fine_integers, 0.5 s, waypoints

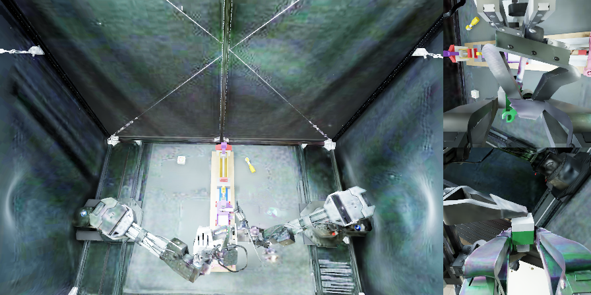R -96 40 255, 1 100 -4, 50 -4 -86, 22. L -97 52 260, 50 -14 -86, -87 -1 -50, 45. Camera -208 17 1216, 45 -1 -89, 2 -100 2
-9605,3958,25472,-15704,-4200,-4131,2167,-9716,5195,26019,-19460,20060,-6727,4517

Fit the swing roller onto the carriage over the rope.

-9608,3958,25481,-15698,-4200,-4132,0,-9714,5198,26089,-19536,19961,-6706,5698
